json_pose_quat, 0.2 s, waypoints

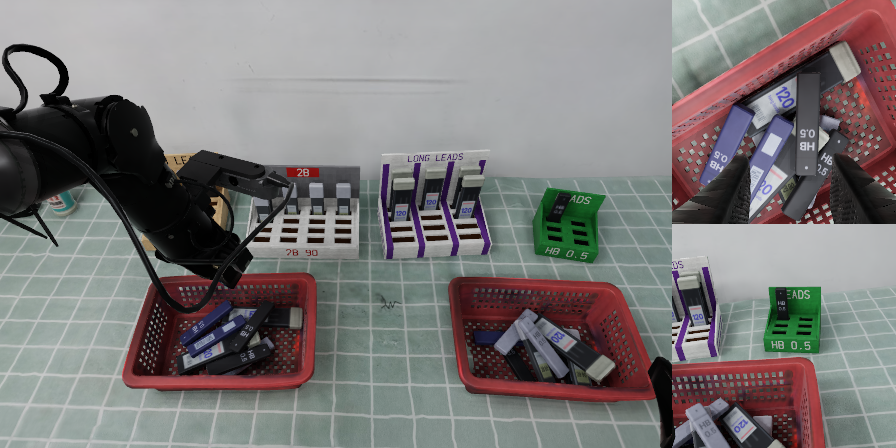R 182 -302 177, 97 -5 -25, -6 -100 -5, 100. L 336 167 138, 14 -19 -97, -48 -87 10, 32. Camera 18 26 553, 68 1 -73, 0 -100 -2
{"right": {"position": [0.182, -0.302, 0.177], "rotation": [0.001, -0.790, 0.041, -0.611], "gripper": 0.100}, "left": {"position": [0.336, 0.167, 0.138], "rotation": [0.075, 0.963, -0.243, 0.093], "gripper": 0.032}}

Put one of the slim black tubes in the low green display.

{"left": {"position": [0.344, 0.147, 0.105], "rotation": [0.087, 0.962, -0.253, 0.054], "gripper": 0.031}}
